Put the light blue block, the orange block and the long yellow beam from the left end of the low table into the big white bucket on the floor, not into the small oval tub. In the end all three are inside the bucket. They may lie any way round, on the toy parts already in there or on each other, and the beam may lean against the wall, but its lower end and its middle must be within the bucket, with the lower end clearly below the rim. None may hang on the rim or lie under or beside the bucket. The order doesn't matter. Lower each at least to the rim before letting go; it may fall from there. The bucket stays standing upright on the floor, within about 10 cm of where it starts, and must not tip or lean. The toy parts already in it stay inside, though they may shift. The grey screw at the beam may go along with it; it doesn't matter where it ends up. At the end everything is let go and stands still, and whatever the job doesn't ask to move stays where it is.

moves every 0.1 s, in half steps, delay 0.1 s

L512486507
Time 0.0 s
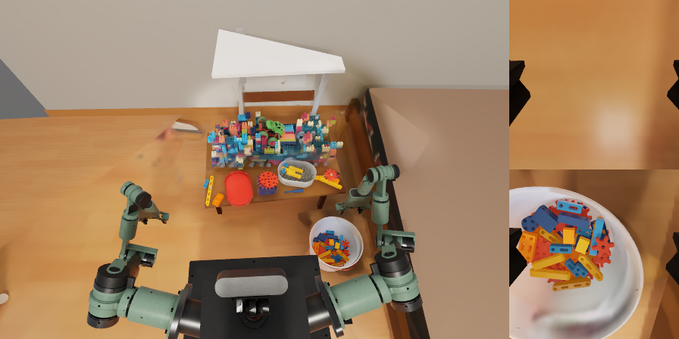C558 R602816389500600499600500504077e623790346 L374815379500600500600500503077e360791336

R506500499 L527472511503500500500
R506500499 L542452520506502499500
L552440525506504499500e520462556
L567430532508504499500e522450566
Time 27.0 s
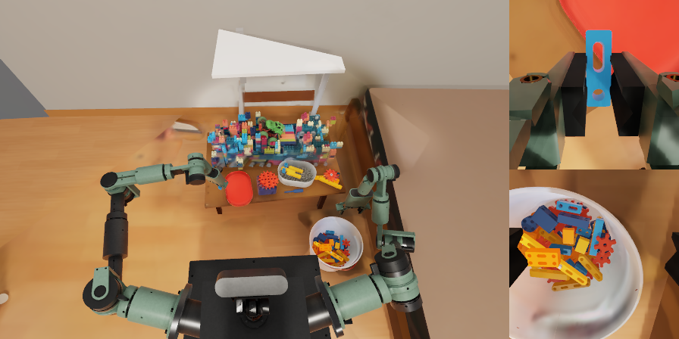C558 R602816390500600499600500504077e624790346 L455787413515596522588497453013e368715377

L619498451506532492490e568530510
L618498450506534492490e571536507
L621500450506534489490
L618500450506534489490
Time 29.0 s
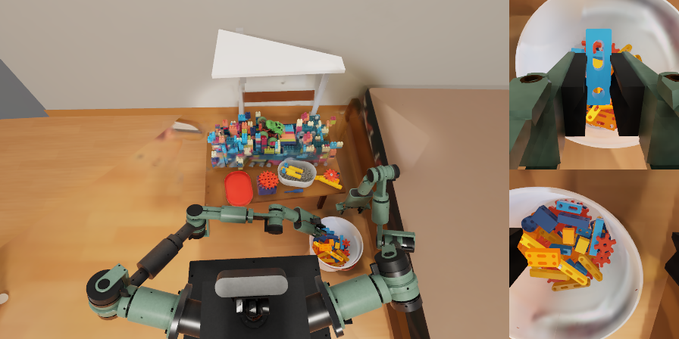C558 R602816390500600499600500504077e624790346 L571815367569572502501501400013e435750359

L525614484498500480490e497574455
L519592489500500484490
L514572488499498489490
L509550492498500493490
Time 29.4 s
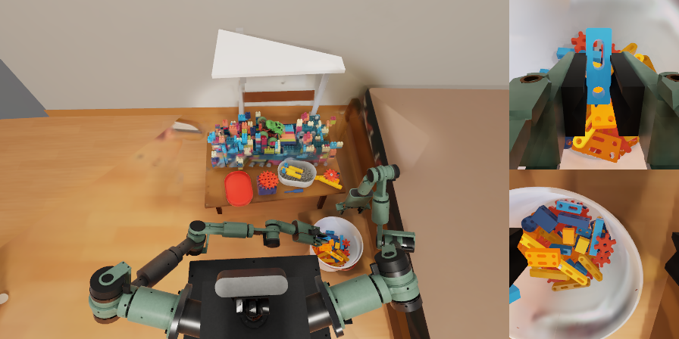C558 R602816390500600499600500504077e624790346 L576837364578562502502501400013e435764351

L505532497
L503512502
L499502504e502498501
Le495510496
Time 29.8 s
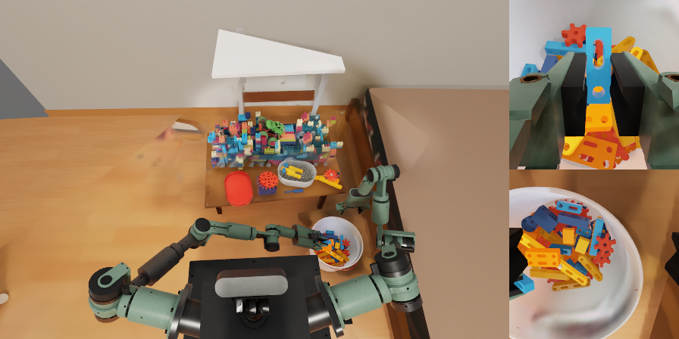C558 R602816390500600499600500504077e624790346 L577842363580560501501501400013e439760351

hold
hold
hold
hold
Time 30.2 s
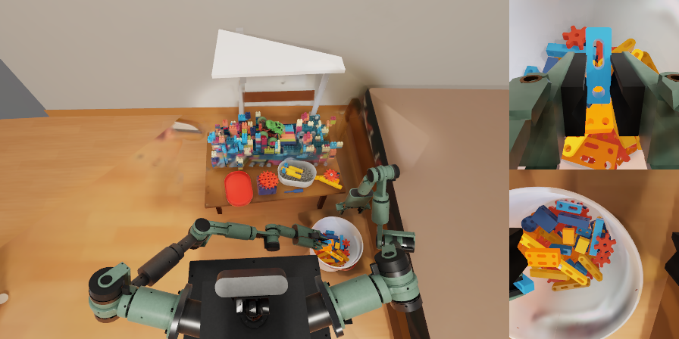C558 R602816390500600499600500504077e624790346 L577842363580560501501501400013e439760351

hold
L500500500501500498519
L500500500501500498519
L500500500500500500516
hold
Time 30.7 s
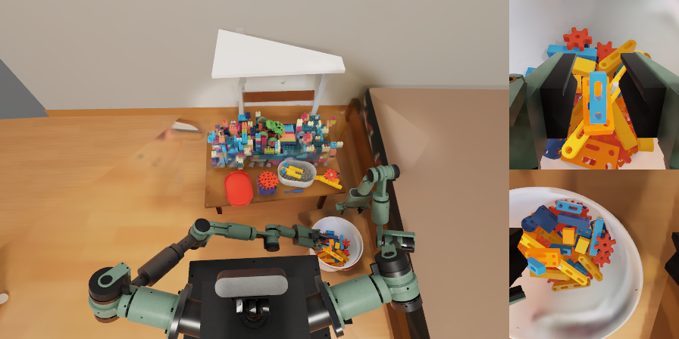C558 R602816390500600499600500504077e624790346 L577842363580560502501501400029e439761351

hold
hold
hold
hold
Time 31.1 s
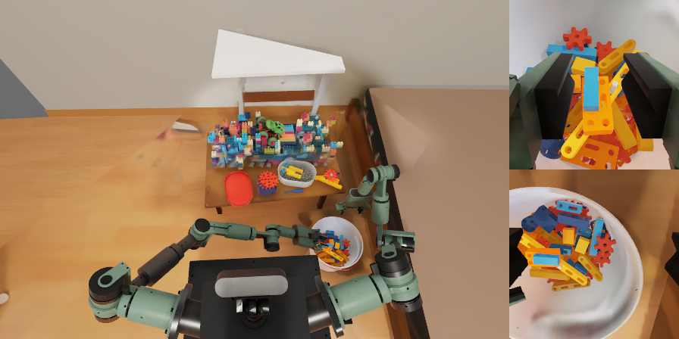C558 R602816390500600499600500504077e624790346 L577842363580560502501501400030e439760351

L493480502500500503530
L488460503501500506530
L479436507501502511521
L474418507500502516500
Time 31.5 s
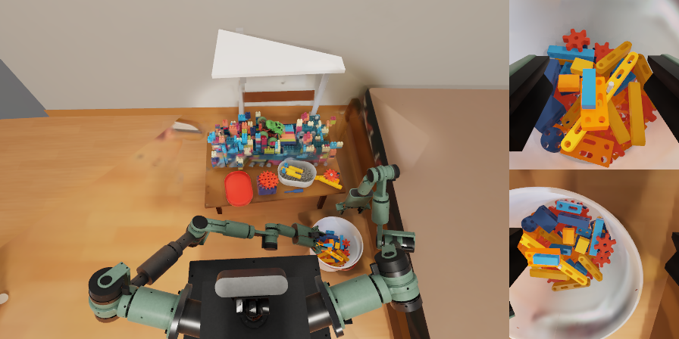C558 R602816390500600499600500504077e624790346 L575837363578563501501500400058e437757354

L475416509502500514500
L477422510502500514500
L482442506503500510500
L489458504502500504500
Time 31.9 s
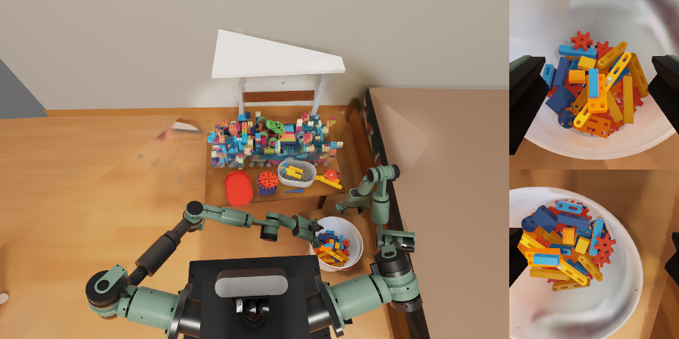C558 R602816390500600499600500504077e624790346 L570820364571570501501500400060e434744362

L495482503
L499496502
hold
hold
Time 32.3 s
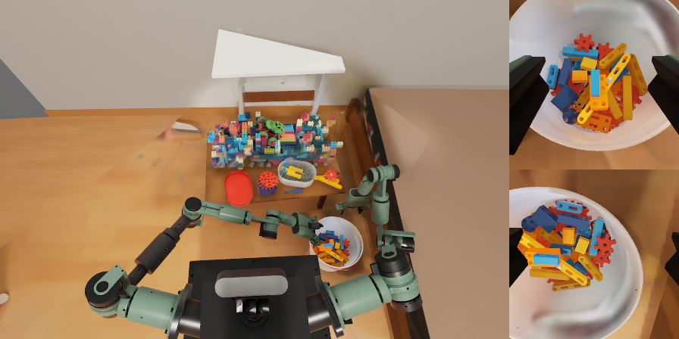C558 R602816390500600499600500504077e624790346 L569817365570571501501501400060e434741364

hold
hold
hold
hold
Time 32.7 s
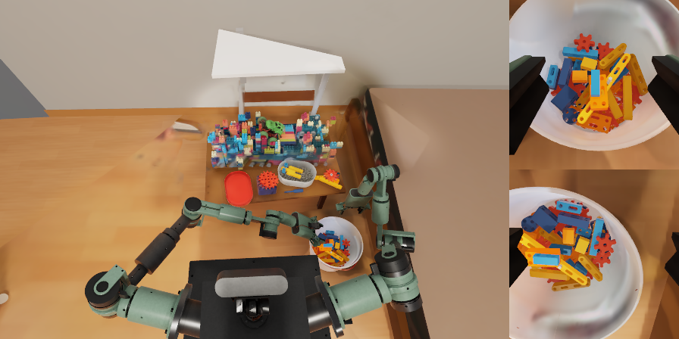C558 R602816390500600499600500504077e624790346 L569817365570571501501501400060e434741364

hold
hold
hold
hold
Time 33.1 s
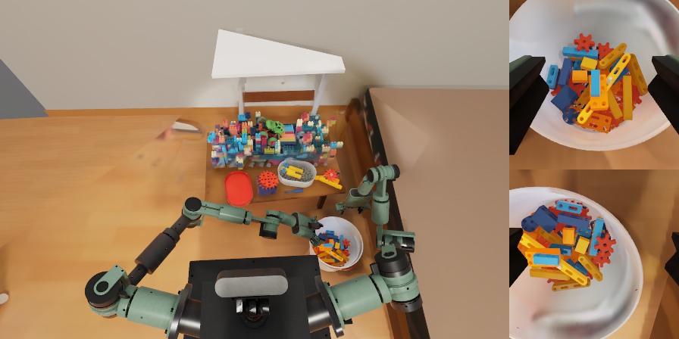C558 R602816390500600499600500504077e624790346 L569817365570571501501501400060e434741364

hold
hold
hold
hold
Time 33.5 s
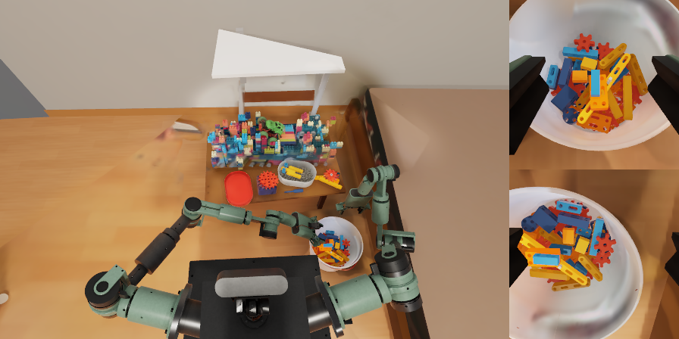C558 R602816390500600499600500504077e624790346 L569817365570571501501501400060e434741364

done
